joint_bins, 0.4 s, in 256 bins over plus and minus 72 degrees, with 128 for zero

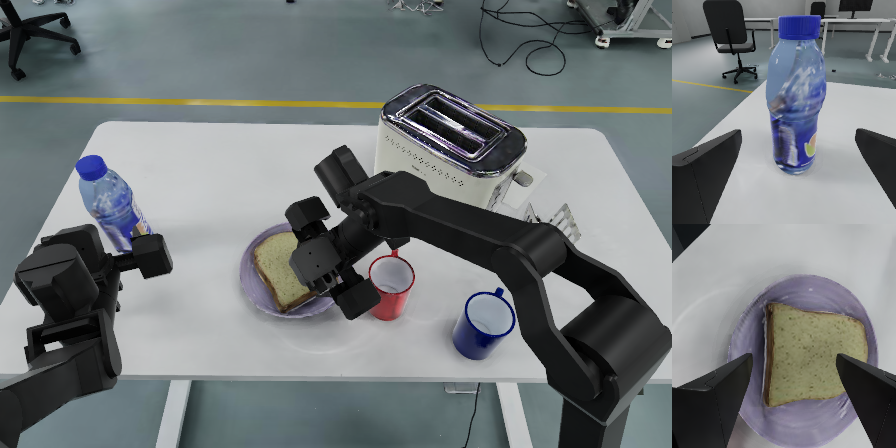R joints 35 113 84 -39 -21 -90, 336 58 84, 7 49 -87, 77 53 37, 64. L joints 18 77 20 42 1 0, 357 369 140, 92 30 -26, 31 -95 0, 86. Camera -25 28 669, 62 -1 -78, 0 -100 2

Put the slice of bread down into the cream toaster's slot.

130 138 127 140 134 131 190 128 128 128 128 128 128 255
